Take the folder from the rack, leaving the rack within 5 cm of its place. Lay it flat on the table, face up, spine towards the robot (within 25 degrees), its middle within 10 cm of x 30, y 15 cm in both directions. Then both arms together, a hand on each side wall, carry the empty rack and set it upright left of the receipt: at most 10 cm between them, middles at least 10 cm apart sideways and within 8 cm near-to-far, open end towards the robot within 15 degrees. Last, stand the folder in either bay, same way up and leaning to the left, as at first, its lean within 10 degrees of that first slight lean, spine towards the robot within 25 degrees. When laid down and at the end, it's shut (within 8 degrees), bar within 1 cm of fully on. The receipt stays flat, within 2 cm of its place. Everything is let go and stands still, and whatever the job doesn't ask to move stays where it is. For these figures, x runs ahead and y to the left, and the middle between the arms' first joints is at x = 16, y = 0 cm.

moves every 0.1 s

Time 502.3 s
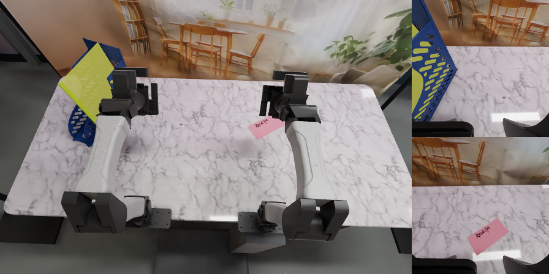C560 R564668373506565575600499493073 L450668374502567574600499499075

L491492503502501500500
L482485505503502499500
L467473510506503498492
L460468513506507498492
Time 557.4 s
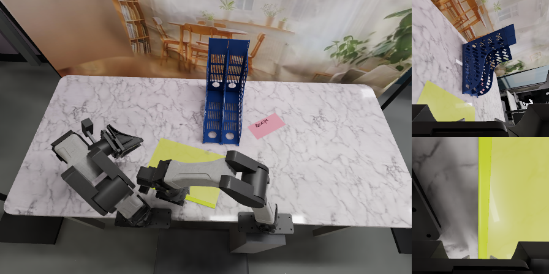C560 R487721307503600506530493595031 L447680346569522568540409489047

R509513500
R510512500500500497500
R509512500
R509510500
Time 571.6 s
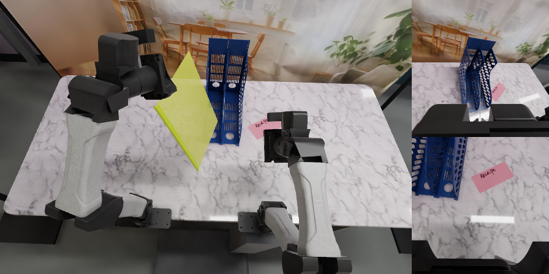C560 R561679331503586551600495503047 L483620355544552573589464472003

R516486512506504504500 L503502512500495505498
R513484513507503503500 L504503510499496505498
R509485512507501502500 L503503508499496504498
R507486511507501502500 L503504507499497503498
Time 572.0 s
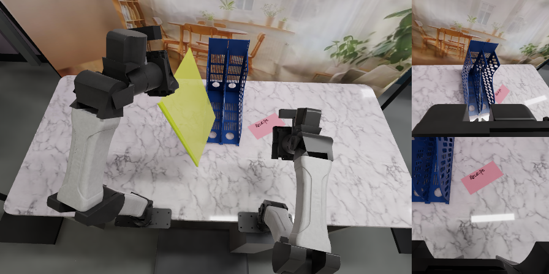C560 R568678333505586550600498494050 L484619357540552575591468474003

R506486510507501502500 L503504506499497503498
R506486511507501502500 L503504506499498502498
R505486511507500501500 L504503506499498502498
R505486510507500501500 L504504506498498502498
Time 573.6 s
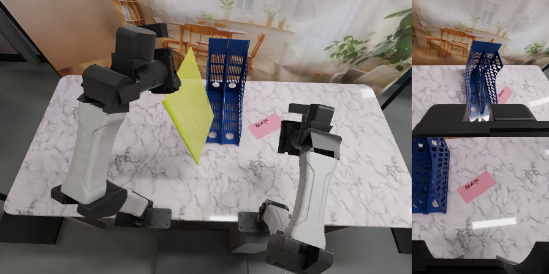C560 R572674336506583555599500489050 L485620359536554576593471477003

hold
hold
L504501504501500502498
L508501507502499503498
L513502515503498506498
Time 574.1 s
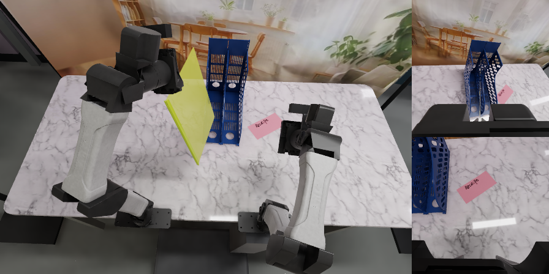C560 R572674336506583555599500489050 L488620360536555576593473476003

L515501522504496507498
L517503528504494508498
L517505530504493508498
L517508533505492508498
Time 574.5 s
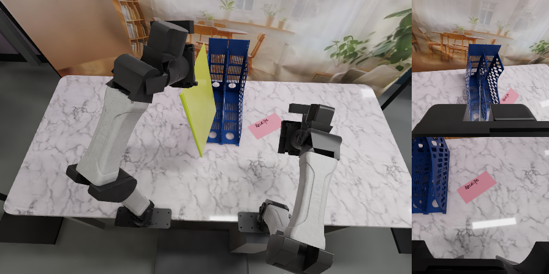C560 R572674336506583555599500489050 L496622368530555578596482477003

L517510535505492508498
L515514536504492507498
L513516538504492506498
L506511526503494504498
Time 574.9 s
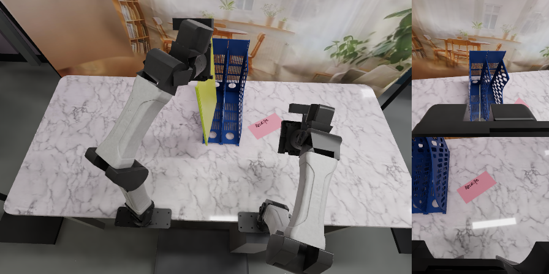C560 R572674336506583555599500489050 L503627379521553582598489482003

L504515525502495503498
L504518528502496502498
L503520522500497502498
L501535525496497504498
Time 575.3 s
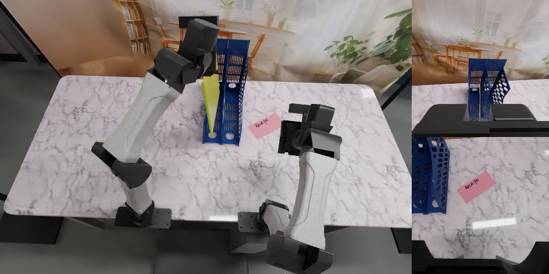C560 R572674336506583555599500489050 L506628386520548585598488485003

L499539530496496503498
L496532525496497502498
L495536525495497502498
L496535526496498500498
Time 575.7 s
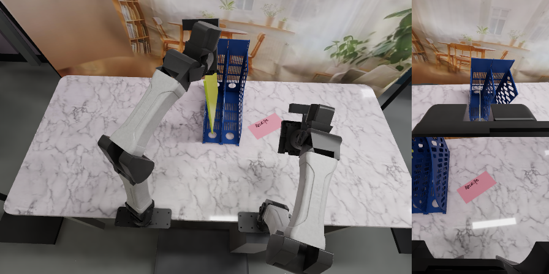C560 R572674336506583555599500489050 L506634394516548586599488489003

L497532522496499500498
L496535519495499500498
L499533518495500499498
L498531517495500499498
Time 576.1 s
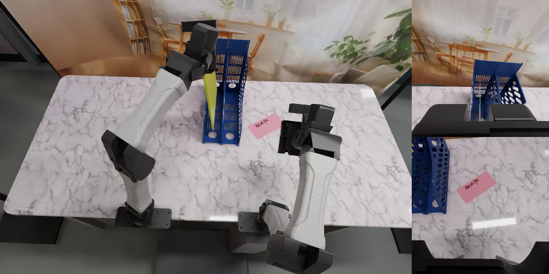C560 R572674336506583555599500489050 L505640400514548587599486492003

L498530515495500499498
L499528511495500499498
L499526509495501499498
L499524509496501499498
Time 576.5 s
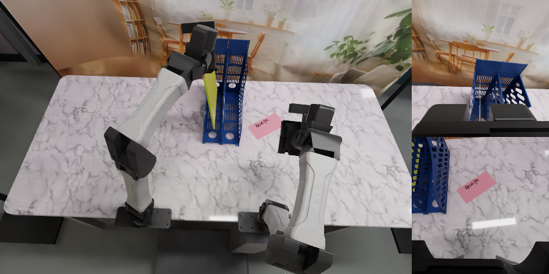C560 R572674336506583555599500489050 L505643403514548586599485493003

L498524509496501500498
L498525509495501500498
L498526509495501500498
L498524508495500500498
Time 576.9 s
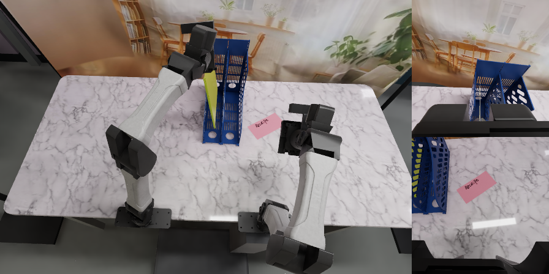C560 R572674336506583555599500489050 L505645406514548586598484493003

L498522505496501500498
L499519503496501500498
L499518502496501500498
L498516501496501500498
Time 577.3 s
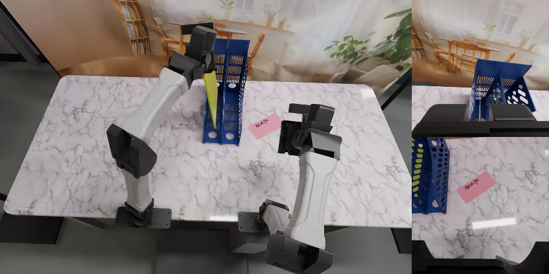C560 R572674336506583555599500489050 L505647407514549586598483493003

L498516501496501501498
L498513501497501501498
L500509501
L500505501
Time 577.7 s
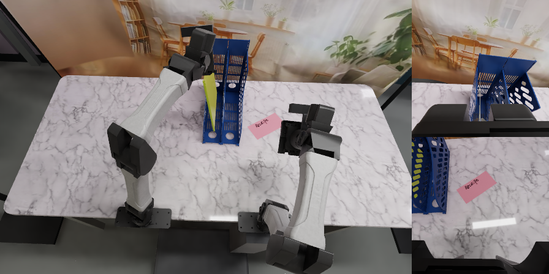C560 R572674336506583555599500489050 L504650407514551585598483493003

L500502501
hold
hold
hold
L500500500500500500524
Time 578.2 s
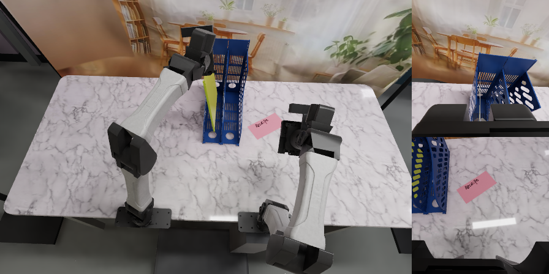C560 R572674336506583555599500489050 L505650407515552584598483493005

L500500500500500500524
L500500500500500500519
hold
hold
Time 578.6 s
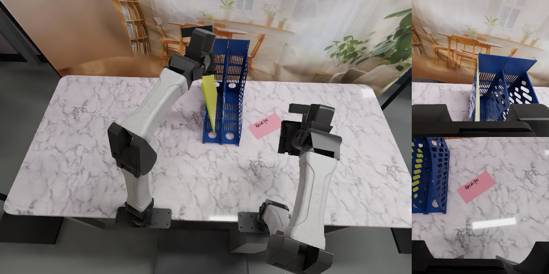C560 R572674336506583555599500489050 L505650407515552584598483493026

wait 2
L498491494500500500507
L496482488500500500507
L493465479501500500516
L493442474504500498512
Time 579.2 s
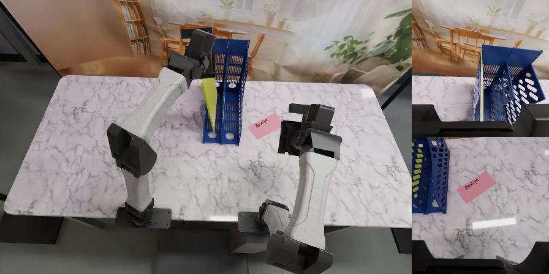C560 R572674336506583555599500489050 L502650403512558581599487494044

L495433476507500496512
L496437479508499495505
L499458485507500496500
L501474491505500497500
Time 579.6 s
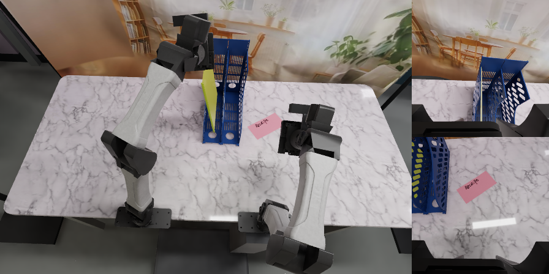C560 R572674336506583555599500489050 L500637398514555583599485494052

L501483493504499498500
L501483493504499498500
L501483493504499498500
L501483494504499498500
L500483494504499498500
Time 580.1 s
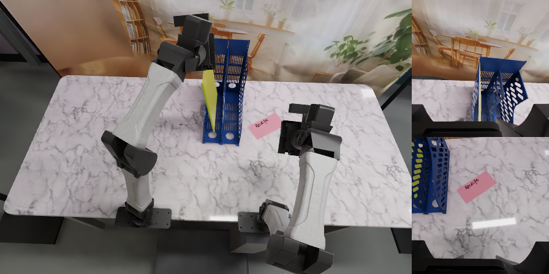C560 R572674336506583555599500489050 L501637398514554583599484493052

L498485496503499499500
L497489496
L498491498
L499496499
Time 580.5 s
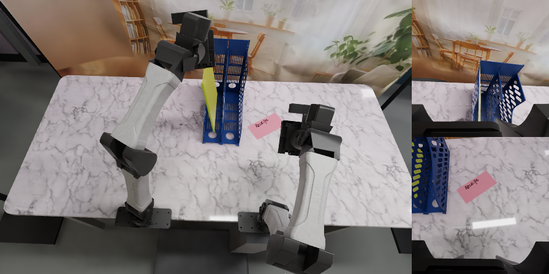C560 R572674336506583555599500489050 L500633397514552584598484494052

hold
hold
hold
hold
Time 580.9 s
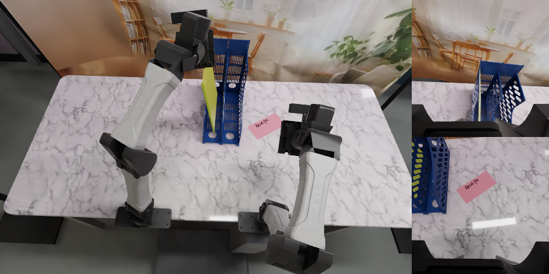C560 R572674336506583555599500489050 L500633397514552584598484494052

hold
hold
hold
hold
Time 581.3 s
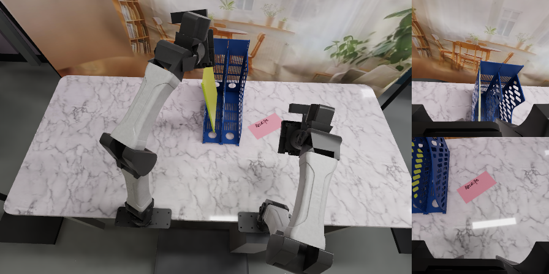C560 R572674336506583555599500489050 L500633396514552584598484494052

hold
hold
hold
hold
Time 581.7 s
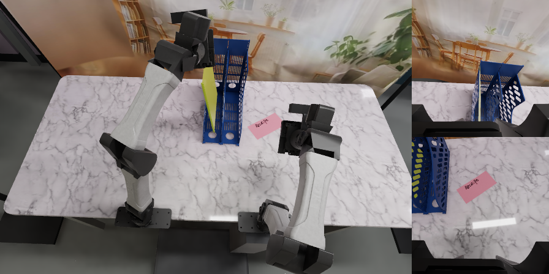C560 R572674336506583555599500489050 L500632396514552584598484494052

hold
hold
hold
hold
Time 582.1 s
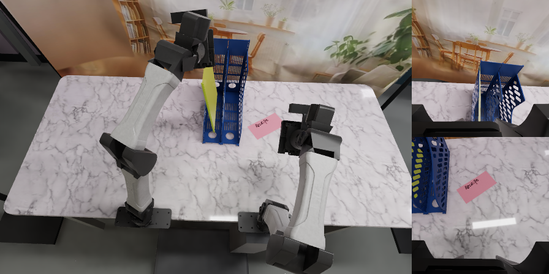C560 R572674336506583555599500489050 L500632396514552584598484494052

done
